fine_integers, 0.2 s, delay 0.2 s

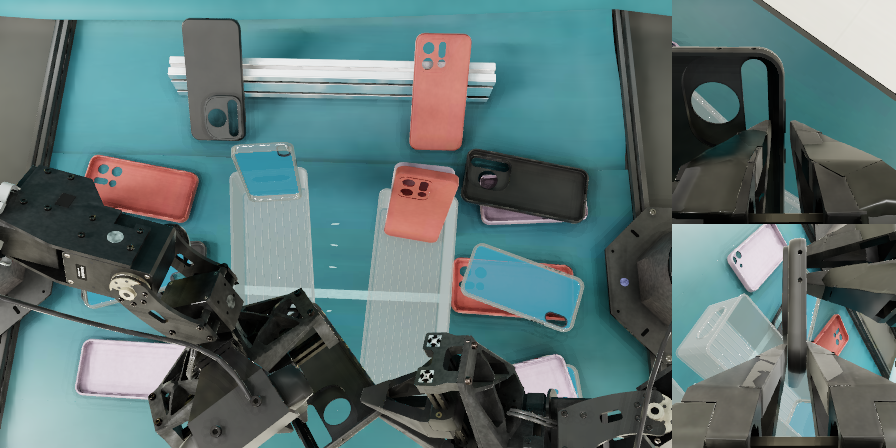R -162 -61 261, 1 87 -49, 50 42 76, 9. L -175 19 241, -49 -42 -76, -61 79 -4, 10. Camera -158 -31 790, 28 3 -96, 4 -100 -2
-16220,-6093,26091,-6543,-24261,-14202,894,-17536,1904,24052,7753,-23401,3430,953

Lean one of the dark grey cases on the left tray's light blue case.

-16180,-6058,25596,-6564,-24376,-14166,0,-17341,1814,24146,7750,-23391,3459,2920
